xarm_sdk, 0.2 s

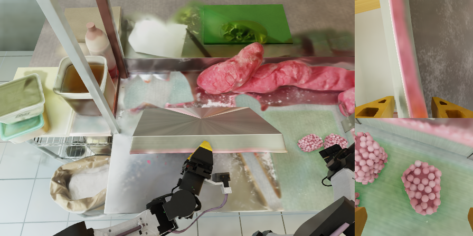R 246 -552 84, 21 -59 -78, -94 -34 1, 94. L 272 -66 239, 93 -35 6, 12 17 -98, 34. Camera 58 7 851, 45 0 -89, -1 -100 -1
right.set_servo_cartesian([245.6, -552.0, 84.3, 179.6, -38.9, -69.6])
right.set_gripper_position(850)
left.set_servo_cartesian([272.4, -65.8, 239.2, -86.7, 11.6, -110.1])
left.set_gripper_position(306)

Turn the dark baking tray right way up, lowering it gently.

right.set_servo_cartesian([245.9, -552.3, 84.6, 179.7, -38.9, -69.6])
left.set_servo_cartesian([278.2, -67.9, 275.8, -80.0, 8.2, -111.1])
left.set_gripper_position(250)
